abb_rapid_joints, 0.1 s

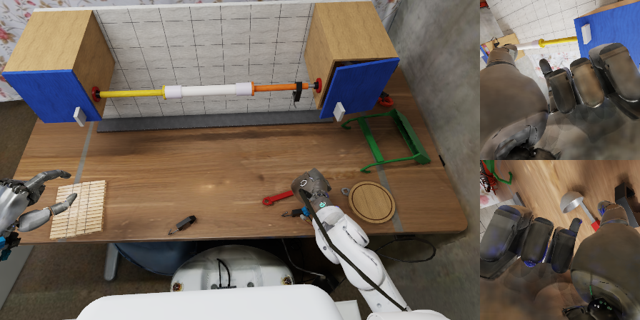R joints -92 -29 -2 -141 -100 9 43, 391 -239 72, 23 -41 -88, -97 -16 -18, 32, tips -46 -144 240, -43 -184 240, -19 -147 138, 2 -149 134, 22 -156 126. L joints 101 41 -37 -94 47 -61 44, 345 356 286, 63 -61 -48, 69 16 71, 35, tips -73 145 226, -73 190 227, -35 155 128, -17 158 123, 1 165 116. Camera 19 -17 903, 52 -2 -85, -5 -100 0
T_ROB_R: MoveAbsJ [-92.1,-29.2,-1.9,-140.7,-100.2,8.9,42.6], vmax, fine, tool0;
T_ROB_R: g_MoveTo 32.2;
T_ROB_R: Set_thumb [-46.3,-143.8,240.4];
T_ROB_R: Set_index [-42.5,-183.6,240.0];
T_ROB_R: Set_middle [-18.6,-147.3,138.3];
T_ROB_R: Set_ring [2.3,-149.5,133.8];
T_ROB_R: Set_little [22.3,-156.3,125.7];
T_ROB_L: MoveAbsJ [100.8,41.0,-36.9,-94.2,46.7,-60.5,44.4], vmax, fine, tool0;
T_ROB_L: g_MoveTo 35.3;
T_ROB_L: Set_thumb [-73.5,145.4,226.2];
T_ROB_L: Set_index [-72.9,190.5,226.8];
T_ROB_L: Set_middle [-35.3,155.4,127.6];
T_ROB_L: Set_ring [-16.7,158.1,123.4];
T_ROB_L: Set_little [1.5,164.8,116.4];

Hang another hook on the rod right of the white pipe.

T_ROB_R: MoveAbsJ [-89.3,-26.9,-4.3,-142.2,-97.2,9.8,49.7], vmax, fine, tool0;
T_ROB_R: g_MoveTo 34.7;
T_ROB_R: Set_thumb [-46.1,-144.1,240.3];
T_ROB_R: Set_index [-42.4,-183.3,240.0];
T_ROB_R: Set_ring [2.3,-149.6,133.7];
T_ROB_L: g_MoveTo 37.3;
T_ROB_L: Set_thumb [-73.4,145.8,226.1];
T_ROB_L: Set_index [-72.5,189.7,226.6];
T_ROB_L: Set_ring [-16.7,158.0,123.5];
